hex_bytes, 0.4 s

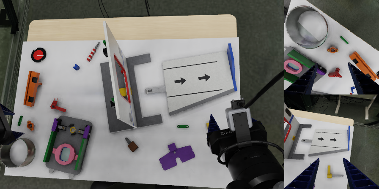R 119 655 85, -17 67 73, 97 0 23, 57. L -504 758 79, -1 100 1, -52 -1 85, 73. Camera 856, -13 97 21, 99 13 0

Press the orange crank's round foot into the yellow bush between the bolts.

8008008008008008007167F77F994880381E8306B6
